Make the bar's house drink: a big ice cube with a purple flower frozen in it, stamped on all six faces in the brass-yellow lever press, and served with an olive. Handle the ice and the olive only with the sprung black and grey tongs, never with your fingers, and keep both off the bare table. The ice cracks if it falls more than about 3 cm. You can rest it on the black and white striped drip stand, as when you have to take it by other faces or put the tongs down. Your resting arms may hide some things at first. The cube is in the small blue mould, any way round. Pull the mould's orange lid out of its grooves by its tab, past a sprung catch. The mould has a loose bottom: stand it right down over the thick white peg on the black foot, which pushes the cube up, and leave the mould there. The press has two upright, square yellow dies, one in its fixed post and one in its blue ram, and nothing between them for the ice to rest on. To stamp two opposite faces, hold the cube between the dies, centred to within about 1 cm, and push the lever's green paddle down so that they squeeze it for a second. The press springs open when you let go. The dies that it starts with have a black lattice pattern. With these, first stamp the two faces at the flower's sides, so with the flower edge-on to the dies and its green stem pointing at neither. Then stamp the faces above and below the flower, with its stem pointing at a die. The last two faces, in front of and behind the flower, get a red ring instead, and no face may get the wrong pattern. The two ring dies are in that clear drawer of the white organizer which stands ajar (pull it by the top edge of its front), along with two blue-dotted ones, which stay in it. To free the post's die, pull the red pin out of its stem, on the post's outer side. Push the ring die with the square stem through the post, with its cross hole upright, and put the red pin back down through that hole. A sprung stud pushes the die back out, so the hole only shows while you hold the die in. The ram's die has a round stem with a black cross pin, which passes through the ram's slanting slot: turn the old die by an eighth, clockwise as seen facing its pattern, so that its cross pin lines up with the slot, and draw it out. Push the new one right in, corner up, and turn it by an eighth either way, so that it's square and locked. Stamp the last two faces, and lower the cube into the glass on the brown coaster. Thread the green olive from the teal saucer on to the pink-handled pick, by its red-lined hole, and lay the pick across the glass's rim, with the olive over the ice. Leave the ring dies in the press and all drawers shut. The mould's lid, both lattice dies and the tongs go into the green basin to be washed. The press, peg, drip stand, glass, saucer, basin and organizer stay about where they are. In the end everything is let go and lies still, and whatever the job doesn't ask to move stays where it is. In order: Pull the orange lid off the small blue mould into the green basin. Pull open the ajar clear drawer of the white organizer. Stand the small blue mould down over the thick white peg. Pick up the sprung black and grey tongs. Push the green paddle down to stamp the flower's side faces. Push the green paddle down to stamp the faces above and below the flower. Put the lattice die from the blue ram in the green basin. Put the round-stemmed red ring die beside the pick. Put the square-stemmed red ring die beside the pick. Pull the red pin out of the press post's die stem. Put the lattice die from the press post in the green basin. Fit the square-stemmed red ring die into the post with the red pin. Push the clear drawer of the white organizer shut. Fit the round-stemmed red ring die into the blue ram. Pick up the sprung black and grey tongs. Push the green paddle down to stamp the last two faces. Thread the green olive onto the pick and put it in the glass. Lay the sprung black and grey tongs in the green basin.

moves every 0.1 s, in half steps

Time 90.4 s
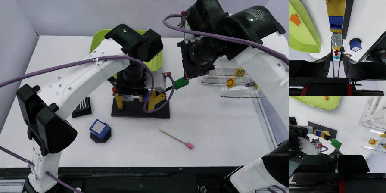C561 R534609331489589545597500522000 L484633332497599512496512401042

R480506515506504498500
R478506515506504498500
R483506518506504498500
R489506520506504498500
R493504520506506498500
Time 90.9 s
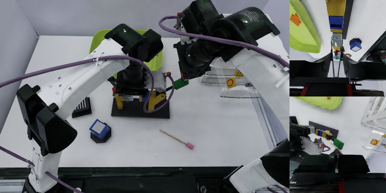C561 R532609330489589545597500523000 L484633332497599512496512401042

R493504520506506498500
R495504519506506498500
R493504520506504498500
R494504517
R496500512
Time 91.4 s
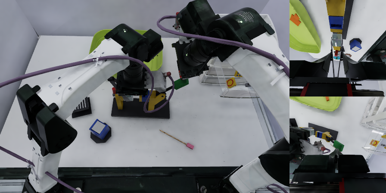C561 R532610332491588546598499521000 L484633332497599512496512401042

R499496507
R499496503
R500496500
R499496498
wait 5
R499514498
R499530498
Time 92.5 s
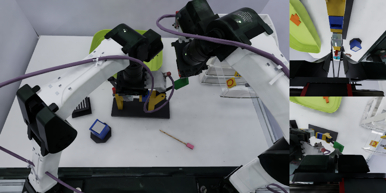C561 R531610333491587548598499521000 L484633332497599512496512401042

R514550498493500499500
R531562496486502497500
R542558498481502497500
R550554497477500496500
R553564493470498495500
